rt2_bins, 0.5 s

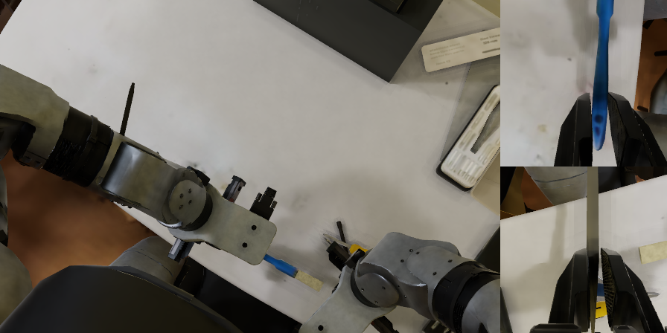R 153 -113 43, -26 6 -96, 23 97 -1, 8. L 153 37 53, 1 -41 -91, -100 -6 2, 11. Camera 111 -10 845, 16 9 -98, 50 -86 0

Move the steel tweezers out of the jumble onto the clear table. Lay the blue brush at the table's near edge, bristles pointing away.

0 133 151 130 130 131 84 255 138 185 127 130 126 196 255
